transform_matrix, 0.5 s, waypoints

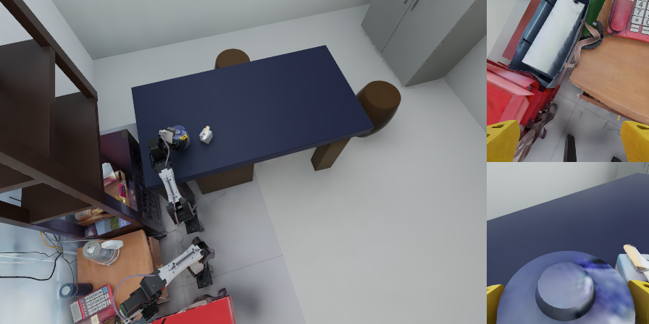R -69 -507 368, -62 -76 -19, -77 63 -1, 88. L 232 258 319, 46 21 -86, 43 -90 0, 70. Camera -202 286 1568, -12 -40 -91, -96 29 0
right matrix: -0.131 -0.773 -0.620 -0.069 -0.138 0.634 -0.761 -0.507 0.982 -0.014 -0.190 0.368; gripper: 0.088
left matrix: 0.778 0.426 0.462 0.232 0.367 -0.905 0.215 0.258 0.510 0.003 -0.860 0.319; gripper: 0.070

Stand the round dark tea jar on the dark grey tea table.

right matrix: -0.128 -0.763 -0.633 -0.072 -0.138 0.646 -0.751 -0.505 0.982 -0.009 -0.188 0.368; gripper: 0.078
left matrix: 0.778 0.425 0.462 0.232 0.367 -0.905 0.215 0.258 0.510 0.002 -0.860 0.319; gripper: 0.071
